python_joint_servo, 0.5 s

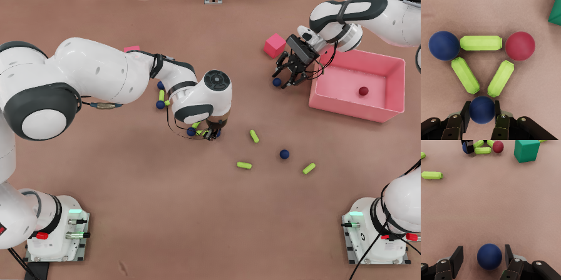R joints -6 44 21 -102 31 123 -131, 532 -257 33, -36 59 -72, 86 51 -1, 60. L joints -40 37 -20 -111 19 144 -131, 313 -5 23, 0 0 -100, 86 -52 0, 35. Camera -107 9 1032, 36 1 -93, 1 -100 0
right.servo_j([-0.108, 0.770, 0.363, -1.779, 0.545, 2.139, -2.280])
right.gripper.move(0.060)
left.servo_j([-0.707, 0.640, -0.351, -1.941, 0.332, 2.519, -2.281])
left.gripper.move(0.035)

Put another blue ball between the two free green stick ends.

right.servo_j([-0.104, 0.807, 0.363, -1.740, 0.541, 2.131, -2.288])
left.servo_j([-0.707, 0.640, -0.351, -1.944, 0.332, 2.519, -2.281])
left.gripper.move(0.058)
